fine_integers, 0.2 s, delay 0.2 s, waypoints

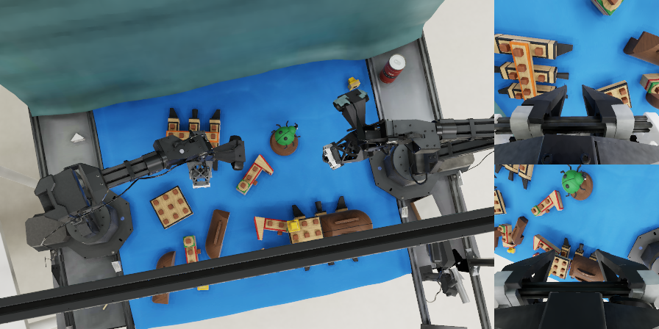R 24 -222 267, 6 31 -95, 24 -93 -29, 66. L 94 135 118, 0 7 -100, -100 9 1, 23. Camera -193 47 1399, 20 -3 -98, -18 -98 0
2376,-22207,26746,-28142,-3246,-1337,6608,9357,13474,11808,-20853,22825,822,2319

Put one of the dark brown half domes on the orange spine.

2373,-22224,26584,-28183,-3214,-1258,6648,2907,11628,13808,-12032,28907,159,2208
